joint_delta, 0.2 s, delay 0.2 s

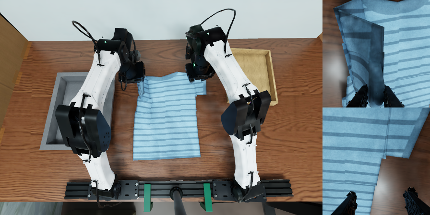R joints 21 138 136 -89 0 7, 435 -95 130, -1 -1 -100, 21 -98 0, 41. L joints -9 119 108 -70 15 -12, 428 142 149, 12 -27 -95, 3 -96 28, 12. Camera 64 35 799, 35 3 -94, 1 -100 -3

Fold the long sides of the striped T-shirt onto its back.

R500500500500500500501 L611457402568672565498
